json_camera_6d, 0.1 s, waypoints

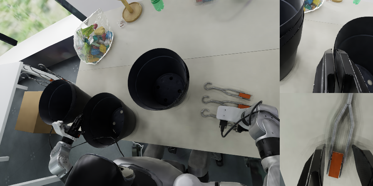R 356 114 600, 14 31 94, 31 -92 26, 34. L -267 104 733, 32 -81 49, 80 -4 -60, 3. Camera 718, -44 -24 -87
{"right": {"position": [0.356, 0.114, 0.600], "rotation": [-0.941, -0.251, 0.228, 0.307, -0.916, 0.258], "gripper": 0.034}, "left": {"position": [-0.267, 0.104, 0.733], "rotation": [-0.502, -0.590, -0.632, 0.801, -0.043, -0.597], "gripper": 0.003}}

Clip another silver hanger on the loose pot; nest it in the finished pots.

{"right": {"position": [0.356, 0.112, 0.601], "rotation": [-0.941, -0.250, 0.229, 0.305, -0.920, 0.248], "gripper": 0.000}, "left": {"position": [-0.267, 0.104, 0.733], "rotation": [-0.502, -0.589, -0.633, 0.802, -0.043, -0.596], "gripper": 0.000}}
